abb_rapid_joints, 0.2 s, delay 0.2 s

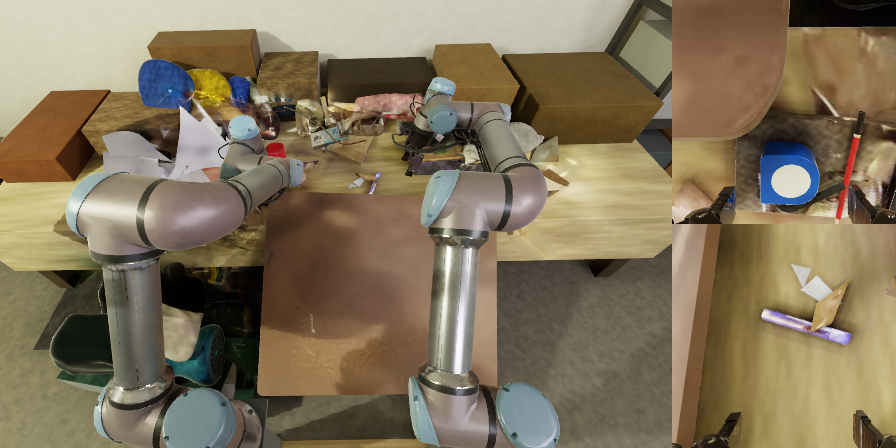R joints 83 -38 46 -91 -77 84, 811 -214 98, -9 23 -97, 100 -1 -9, 88. L joints 78 -55 85 -137 -87 -10, 770 290 87, 30 -1 -95, 1 100 0, 88. Camera -108 36 922, 63 1 -78, -1 -100 -2
T_ROB_R: MoveAbsJ [82.9,-37.6,45.7,-91.5,-77.1,84.2], vmax, fine, tool0;
T_ROB_R: g_MoveTo 87.6;
T_ROB_L: MoveAbsJ [77.7,-54.8,85.4,-137.4,-86.5,-10.2], vmax, fine, tool0;
T_ROB_L: g_MoveTo 87.6;

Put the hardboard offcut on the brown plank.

T_ROB_R: MoveAbsJ [95.4,-27.8,33.6,-95.2,-93.4,113.9], vmax, fine, tool0;
